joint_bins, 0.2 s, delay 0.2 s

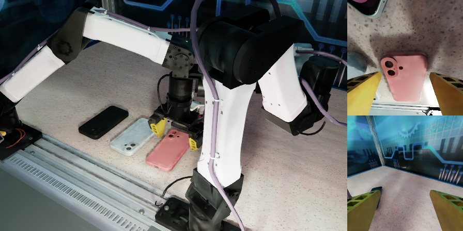R joints -21 89 31 53 -61 0, 381 -299 189, 77 64 -4, 63 -77 -8, 92. L joints -64 142 123 -74 2 -65, 200 -119 17, -4 3 -100, 1 -100 -3, 92. Camera -371 -460 556, 70 43 -57, 53 -85 1

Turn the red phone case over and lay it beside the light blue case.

128 128 128 128 128 128 255 143 99 87 141 128 124 255
